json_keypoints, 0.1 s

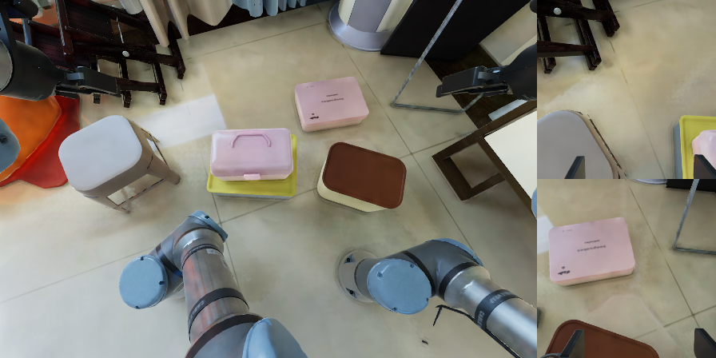R 374 -363 434, 49 -1 -87, 1 -100 1, 88. L 370 354 423, 47 -2 -88, 1 -100 3, 88. Camera 79 7 766, 31 1 -95, 1 -100 0
{"right": {"points": [315.6, -361.8, 538.5, 373.7, -308.7, 433.1, 374.4, -416.3, 434.2]}, "left": {"points": [313.1, 356.2, 528.6, 370.8, 300.3, 424.5, 369.4, 407.8, 421.6]}}

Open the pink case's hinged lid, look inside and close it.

{"left": {"points": [316.7, 346.4, 519.0, 368.0, 290.4, 411.7, 376.6, 397.6, 413.7]}}
